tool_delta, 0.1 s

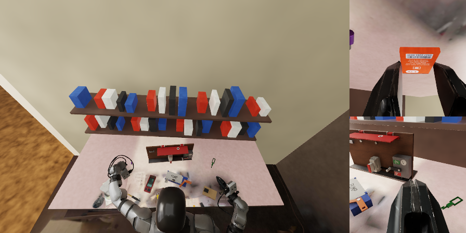R 291 838 294, -50 6 86, 87 1 50, 0. L -374 980 421, -32 87 38, -77 0 -64, 33. Camera 1021, 2 72 70, 100 -3 0

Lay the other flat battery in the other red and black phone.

R500500500500500500500 L505492489504501506490
